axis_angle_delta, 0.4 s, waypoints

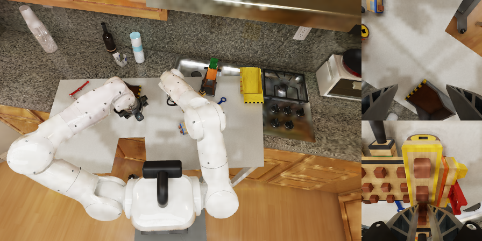R 554 -151 135, 31 -40 -86, 80 60 0, 13. L 418 138 225, 33 -5 -94, -52 83 -22, 66. Camera -117 -39 1085, 48 -3 -88, -3 -100 2

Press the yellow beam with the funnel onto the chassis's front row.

right position: 0.6 -0.3 -0.7; rotation: -0.55 -0.84 -0.04 0.5; gripper: 0.0
left position: 0.0 0.0 0.0; rotation: -0.78 0.62 -0.07 0.1; gripper: 6.7
